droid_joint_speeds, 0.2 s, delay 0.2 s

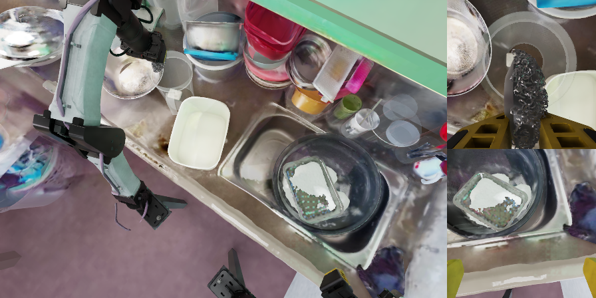R joints -40 61 63 -58 -26 -33, 245 -344 245, 66 0 -75, 0 -100 0, 94. L joints 28 111 132 -94 0 0, 349 412 292, 27 14 -95, 46 -89 0, 18. Camera 179 -7 776, 20 19 -96, 67 -74 -1

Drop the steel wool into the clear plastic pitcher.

[0.00, 0.00, 0.00, 0.00, 0.00, 0.00, 0.00, 0.00, -0.15, -0.56, 0.46, 0.03, -0.02, 1.00]
